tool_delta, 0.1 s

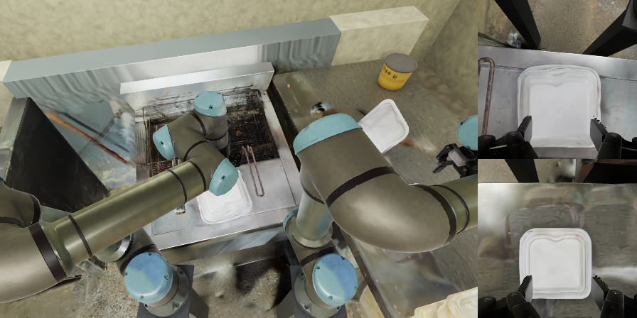R 611 724 411, -7 100 -1, -26 -1 97, 69. L -70 778 470, 2 100 -7, -96 0 -29, 69. Camera 982, -1 82 57, 100 1 0

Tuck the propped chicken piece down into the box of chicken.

R499508502501500502500 L500501501
